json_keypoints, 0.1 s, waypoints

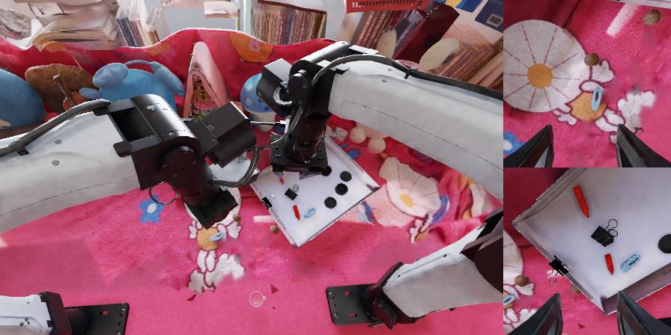R 255 -141 132, -4 -1 -100, -12 -99 1, 44. L 190 22 130, 5 -12 -99, -82 -58 3, 50. Camera 35 -26 547, 50 -7 -86, -7 -100 4
{"right": {"points": [259.5, -139.8, 252.4, 258.9, -109.1, 132.1, 251.3, -172.3, 132.8]}, "left": {"points": [183.9, 36.7, 249.0, 161.3, 2.1, 131.1, 218.2, 42.1, 129.0]}}

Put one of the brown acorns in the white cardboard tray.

{"right": {"points": [242.5, -107.4, 261.3, 242.4, -74.7, 141.4, 240.6, -139.0, 141.1]}, "left": {"points": [182.6, 86.5, 268.5, 157.2, 51.4, 150.8, 217.5, 92.7, 148.2]}}
